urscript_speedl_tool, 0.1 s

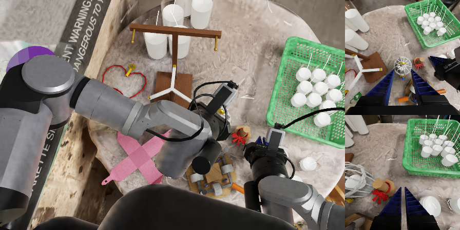R 287 857 207, 17 64 75, 98 0 -22, 11. L 125 737 247, 40 77 50, 77 0 -63, 49. Camera 914, 0 95 32, 100 0 0

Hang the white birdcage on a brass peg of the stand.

speedl(in_tool([0.000, 0.000, 0.000, 0.00, 0.00, 0.00]), a=5) # right
rq_move(229) # right
speedl(in_tool([0.005, -0.002, 0.054, 0.00, 0.00, 0.00]), a=5) # left
rq_move(132) # left
